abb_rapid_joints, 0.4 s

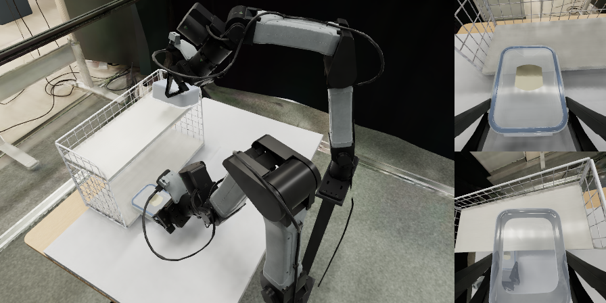R joints 23 104 111 -57 3 30, 445 -56 290, 61 19 -77, -6 -96 -28, 82. L joints -20 98 31 29 -16 -10, 382 138 42, 80 0 -60, -3 -100 -4, 91. Camera -19 528 774, 34 -63 -70, -88 -48 0
T_ROB_R: MoveAbsJ [22.8,104.3,111.2,-56.9,3.3,30.1], vmax, fine, tool0;
T_ROB_R: g_MoveTo 82.1;
T_ROB_L: MoveAbsJ [-20.0,98.3,30.7,28.7,-16.0,-9.9], vmax, fine, tool0;
T_ROB_L: g_MoveTo 90.9;

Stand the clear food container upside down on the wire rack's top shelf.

T_ROB_R: MoveAbsJ [25.3,119.4,131.1,-65.3,17.0,21.5], vmax, fine, tool0;
T_ROB_R: g_MoveTo 71.8;
T_ROB_L: MoveAbsJ [-16.8,112.3,45.1,30.5,-12.1,-7.9], vmax, fine, tool0;
T_ROB_L: g_MoveTo 80.7;
